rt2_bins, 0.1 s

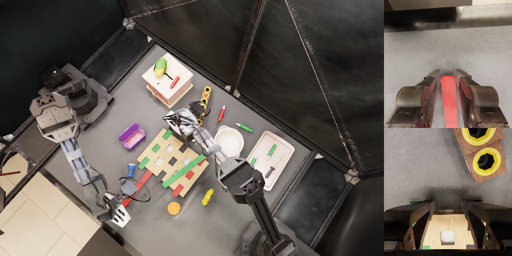R 137 51 15, -9 1 -100, -4 -100 0, 37. L -243 55 17, -2 -2 -100, 6 100 -2, 20. Camera -63 -174 1107, 22 18 -96, 61 -79 -1

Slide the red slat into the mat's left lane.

0 128 128 128 128 128 128 107 131 128 128 128 128 128 255
